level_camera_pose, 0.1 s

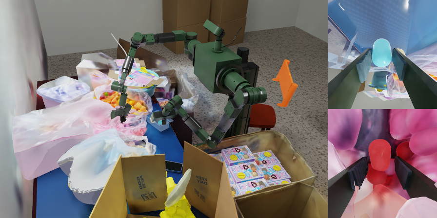R -311 1260 1637, -25 97 -8, -61 -22 -77, 46. L -24 1246 1690, -20 78 60, -95 -1 -30, 38. Camera 1286, 0 56 83, 100 0 0
R422815659475597492439478423046 L494812672480578560405499470038

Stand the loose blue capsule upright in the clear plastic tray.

R422816659475597492440478423046 L494812673480578559405499470046
